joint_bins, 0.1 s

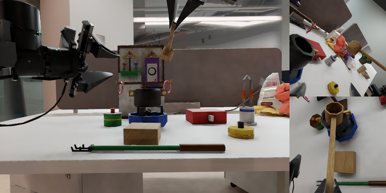R joints 39 85 83 -42 11 50, 347 -68 257, 64 29 -71, -12 -88 -46, 7. L joints -19 102 33 73 26 -48, 391 77 180, 69 -72 5, -51 -43 75, 50. Camera -32 -14 118, 100 3 -3, 3 -100 -2

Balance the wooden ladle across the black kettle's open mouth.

129 134 128 135 133 122 0 130 126 128 123 131 138 148
